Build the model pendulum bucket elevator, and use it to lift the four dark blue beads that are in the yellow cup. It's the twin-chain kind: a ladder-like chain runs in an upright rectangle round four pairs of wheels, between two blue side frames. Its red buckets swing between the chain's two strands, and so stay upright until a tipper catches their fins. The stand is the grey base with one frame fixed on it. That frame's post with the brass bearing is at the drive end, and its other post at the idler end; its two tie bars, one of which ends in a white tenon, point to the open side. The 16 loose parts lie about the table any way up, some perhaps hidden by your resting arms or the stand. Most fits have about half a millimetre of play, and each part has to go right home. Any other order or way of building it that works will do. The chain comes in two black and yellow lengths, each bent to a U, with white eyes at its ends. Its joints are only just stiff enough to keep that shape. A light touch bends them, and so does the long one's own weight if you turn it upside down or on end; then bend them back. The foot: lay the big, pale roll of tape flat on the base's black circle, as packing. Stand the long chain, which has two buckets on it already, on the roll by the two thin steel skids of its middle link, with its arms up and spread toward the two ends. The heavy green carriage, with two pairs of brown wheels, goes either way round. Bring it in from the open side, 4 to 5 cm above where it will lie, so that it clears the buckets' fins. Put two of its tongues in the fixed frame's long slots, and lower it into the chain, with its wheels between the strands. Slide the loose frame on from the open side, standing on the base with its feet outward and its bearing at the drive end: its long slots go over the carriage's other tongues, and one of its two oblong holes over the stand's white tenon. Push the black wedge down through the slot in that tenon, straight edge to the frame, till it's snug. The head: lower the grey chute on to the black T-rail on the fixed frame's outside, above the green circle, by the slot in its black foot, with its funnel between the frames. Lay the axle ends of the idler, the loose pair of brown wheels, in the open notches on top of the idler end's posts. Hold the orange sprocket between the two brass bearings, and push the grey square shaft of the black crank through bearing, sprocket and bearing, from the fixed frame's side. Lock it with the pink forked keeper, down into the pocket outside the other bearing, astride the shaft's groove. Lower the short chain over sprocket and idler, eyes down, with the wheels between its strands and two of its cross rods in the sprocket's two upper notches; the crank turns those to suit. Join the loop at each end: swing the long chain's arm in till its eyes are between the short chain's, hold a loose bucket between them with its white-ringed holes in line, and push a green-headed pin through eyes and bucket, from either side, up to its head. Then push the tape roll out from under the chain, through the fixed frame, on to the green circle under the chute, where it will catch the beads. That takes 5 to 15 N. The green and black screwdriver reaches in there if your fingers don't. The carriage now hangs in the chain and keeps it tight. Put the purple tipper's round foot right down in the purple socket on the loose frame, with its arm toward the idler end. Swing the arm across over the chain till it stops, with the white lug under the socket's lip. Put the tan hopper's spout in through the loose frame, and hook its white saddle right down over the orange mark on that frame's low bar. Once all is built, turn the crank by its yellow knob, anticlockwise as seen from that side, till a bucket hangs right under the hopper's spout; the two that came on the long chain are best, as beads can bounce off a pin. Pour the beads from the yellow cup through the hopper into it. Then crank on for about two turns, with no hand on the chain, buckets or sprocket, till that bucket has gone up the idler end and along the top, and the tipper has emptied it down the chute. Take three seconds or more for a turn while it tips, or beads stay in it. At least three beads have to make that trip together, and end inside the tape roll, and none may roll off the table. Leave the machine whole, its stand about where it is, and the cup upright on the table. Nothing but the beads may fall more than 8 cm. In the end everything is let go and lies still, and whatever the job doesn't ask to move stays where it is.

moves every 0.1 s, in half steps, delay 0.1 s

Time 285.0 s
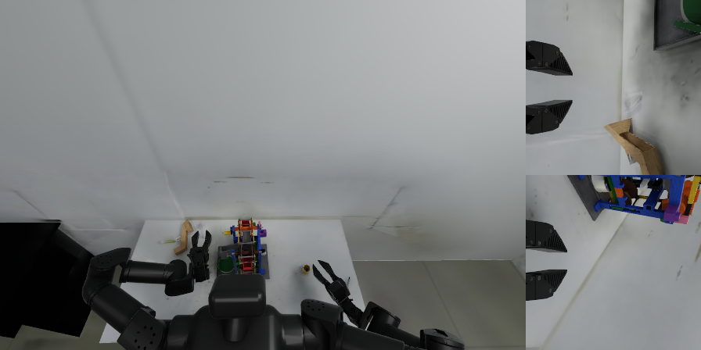C548 R573764348467541585583469547025e615672252 L430766390485538591401499485037e368704314

R532542444487536513500 L477510495486476474500
R530542443488536514500 L476514493484476473500
R529540445488536514500 L479510496487478472500
R531542446488536511500 L479510496486478474500
